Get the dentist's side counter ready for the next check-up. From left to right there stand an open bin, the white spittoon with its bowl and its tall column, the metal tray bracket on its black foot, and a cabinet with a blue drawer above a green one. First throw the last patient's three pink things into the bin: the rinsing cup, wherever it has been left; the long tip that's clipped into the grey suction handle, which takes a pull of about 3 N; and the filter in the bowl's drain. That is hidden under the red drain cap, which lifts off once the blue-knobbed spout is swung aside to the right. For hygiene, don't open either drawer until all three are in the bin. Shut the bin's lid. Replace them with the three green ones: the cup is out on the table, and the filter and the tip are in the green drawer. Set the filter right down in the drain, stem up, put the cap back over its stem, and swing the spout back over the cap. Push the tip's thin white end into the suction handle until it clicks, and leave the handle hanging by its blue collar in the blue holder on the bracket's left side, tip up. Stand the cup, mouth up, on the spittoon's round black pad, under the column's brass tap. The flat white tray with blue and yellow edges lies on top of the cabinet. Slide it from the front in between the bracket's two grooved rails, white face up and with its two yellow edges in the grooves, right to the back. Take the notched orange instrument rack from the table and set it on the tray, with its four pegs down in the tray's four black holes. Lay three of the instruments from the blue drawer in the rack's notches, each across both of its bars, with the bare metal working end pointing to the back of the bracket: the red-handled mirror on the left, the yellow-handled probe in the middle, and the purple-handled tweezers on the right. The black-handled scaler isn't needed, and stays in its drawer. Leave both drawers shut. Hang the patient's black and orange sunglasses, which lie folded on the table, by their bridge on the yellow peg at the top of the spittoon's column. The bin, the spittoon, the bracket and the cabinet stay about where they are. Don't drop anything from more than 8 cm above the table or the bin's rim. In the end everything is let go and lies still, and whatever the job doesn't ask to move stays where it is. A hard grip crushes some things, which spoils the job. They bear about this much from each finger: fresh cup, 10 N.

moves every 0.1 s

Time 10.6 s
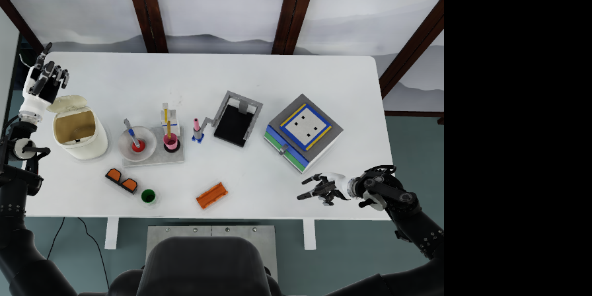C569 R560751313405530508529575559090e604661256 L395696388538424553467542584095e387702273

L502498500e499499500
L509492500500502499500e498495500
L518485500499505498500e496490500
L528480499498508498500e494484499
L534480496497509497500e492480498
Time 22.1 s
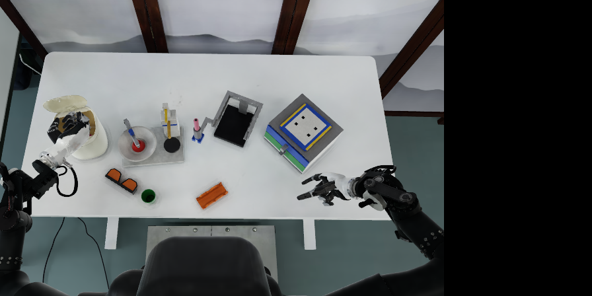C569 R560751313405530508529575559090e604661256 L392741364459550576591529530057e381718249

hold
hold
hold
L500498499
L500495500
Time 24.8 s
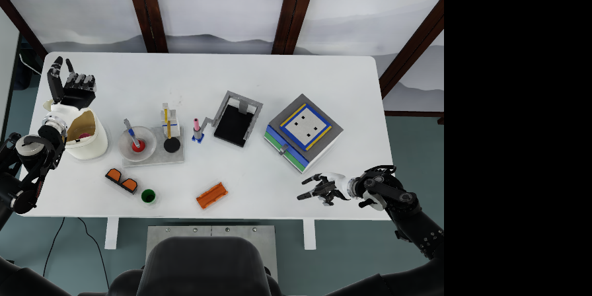C569 R560751313405530508529575559090e604661256 L408688377471462588520587545020e376688263

hold
hold
hold
L500500500e500499500
L499499500500500501500e500499500
L499497501501500503500e500500500
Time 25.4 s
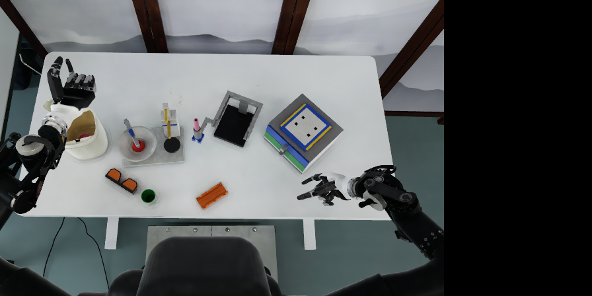C569 R560751313405530508529575559090e604661256 L407688378472461588519587545020e376688263

L498496502503500504500e501500501
L499495502504499505500e501500502
L499495502504499507500e501500502
L500493503504500509500e501500503
L500492504505500509500e502500503
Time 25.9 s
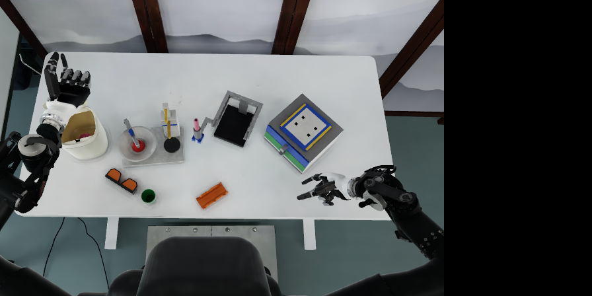C569 R560751313405530508529575559090e604661256 L406684379476451584507585552020e376688263

L500492504506499510500e502501503
L501491503506499512500e502501503
L503490503507499513500e502500503
L504489503508500514500e502500504
L506489502508500515500e502500504
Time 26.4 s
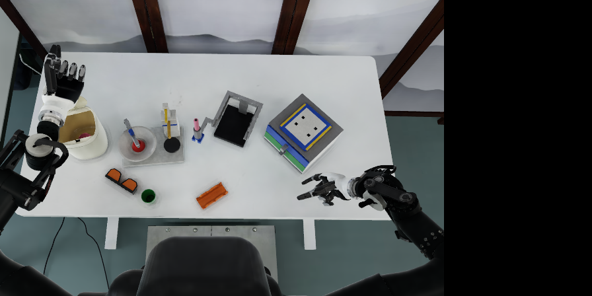C569 R560751313405530508529575559090e604661256 L406678380488436576487577563020e377688265

L507488502508500516500e502500504
L510487501508501517500e503500504
L513488501509501517500e503500504
L516488500510502518500e503500505
L519490499510502520500e503500505
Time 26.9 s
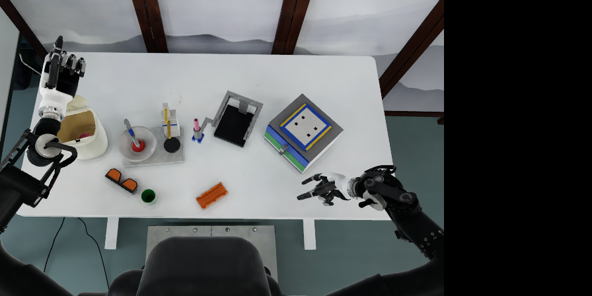C569 R560751313405530508529575559090e604661256 L412671380513423563465556575020e379688267

L521491498509503520500e503500505
L525493497509503521500e503500505
L527495496510504522500e504500505
L530498495510505522500e504500505
L531502495510505523500e504500505
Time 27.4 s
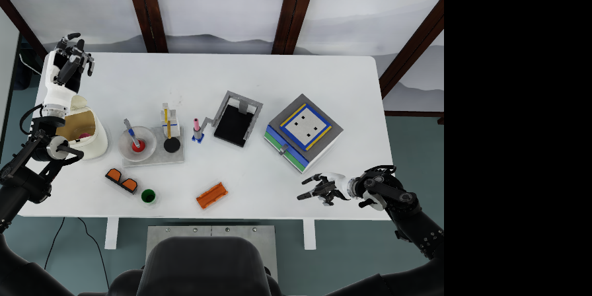C569 R560751313405530508529575559090e604661256 L426668378548425546454524586020e380688269

L533505493510505523500e504499506
L534509492509506524500e504499505
L536512491509507525500e504499505
L534517492509506525500e504499506
L534522491508507525500e504499506
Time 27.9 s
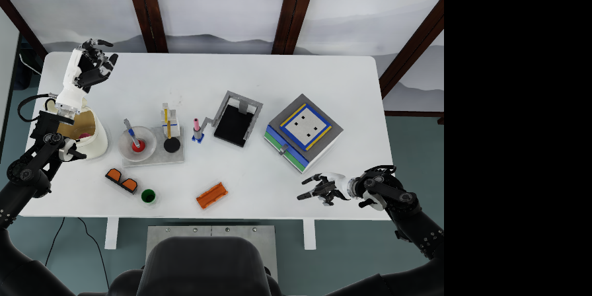C569 R560751313405530508529575559090e604661256 L443674373582449527462487591020e382687272

L534525489508508525500e504500505
L532529489508508526500e504499505
L529534489508507526500e504499505
L525537490507507526500e504499505
L522539489506508526500e504499505
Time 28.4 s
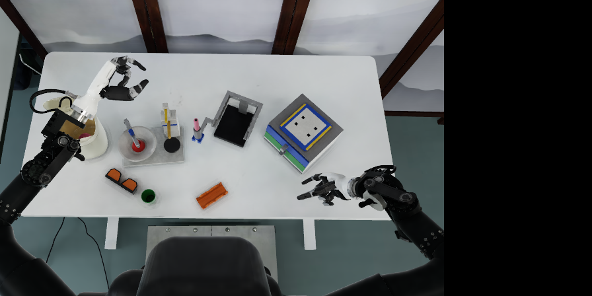C569 R560751313405530508529575559090e604661256 L458691367599492510488461591020e384687274

L518541490506508526500e504498505
L514543491506508526500e505498505
L510544491506508526500e505499505
L505544492506508526500e504499504
L501544493505507526500e504498504
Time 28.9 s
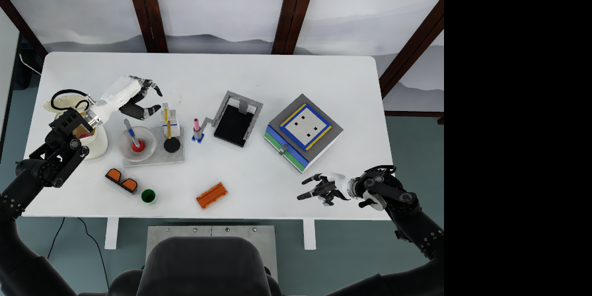C569 R560751313405530508529575559090e604661256 L463714363592540498523453585020e386686277

L497543494505507525500e504498504
L493542494505507524500e504498504
L489540495505507524500e504498504
L486537497504506523500e504499504
L484534499504506522500e504499504
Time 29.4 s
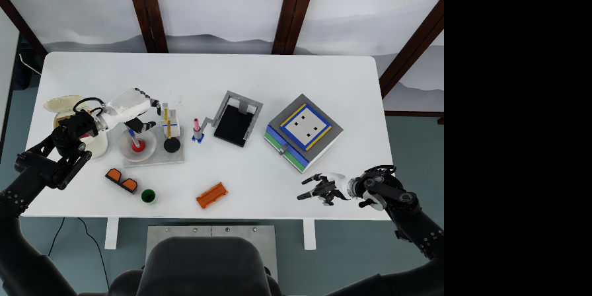C569 R560751313405530508529575559090e604661256 L457735360565576493552462577020e388685278

L482531500504505521500e504499504
L481528500504505520500e504498503
L480525501504505519500e504498503
L480522502504505518500e504499503
L480519502503504517500e503499503
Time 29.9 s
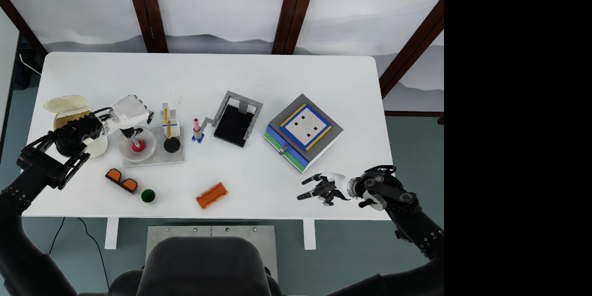C569 R560751313405530508529575559090e604661256 L445748361534594495569479569020e389684280

L481517502503504516500e503499503
L481514504503504515500e503499503
L483511504503503513500e503499503
L485508503502502511500e502499502
L487507502502502510500e502499502
